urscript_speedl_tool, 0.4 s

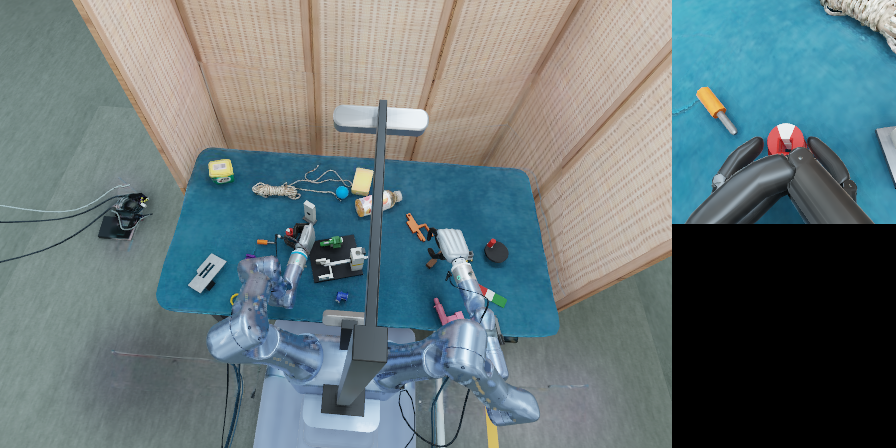R 319 1117 526, -72 66 22, -4 -36 93, 23, tips -30 100 109, -51 117 133, -52 87 95, -55 85 65, -70 83 53. L -147 1266 639, -60 70 38, 64 15 75, 38, tips 23 98 119, 45 124 139, 38 76 82, 48 74 63, 62 70 51. Camera 1297, 2 88 47, 100 -2 0

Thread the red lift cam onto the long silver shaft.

speedl(in_tool([0.000, 0.000, 0.000, 0.00, 0.00, 0.00]), a=5) # right
rq_move(181) # right
set_thumb([0.000, 0.000, 0.000]) # right
set_index([0.000, 0.000, 0.000]) # right
set_middle([0.000, 0.000, 0.000]) # right
set_ring([0.000, 0.000, 0.000]) # right
set_little([0.000, 0.000, 0.000]) # right
speedl(in_tool([0.014, -0.006, -0.020, 0.00, -0.01, 0.01]), a=5) # left
rq_move(255) # left
set_thumb([-0.003, 0.004, -0.007]) # left
set_index([-0.001, -0.010, -0.002]) # left
set_middle([0.000, 0.000, 0.000]) # left
set_ring([0.000, 0.000, 0.000]) # left
set_little([0.000, 0.000, 0.000]) # left
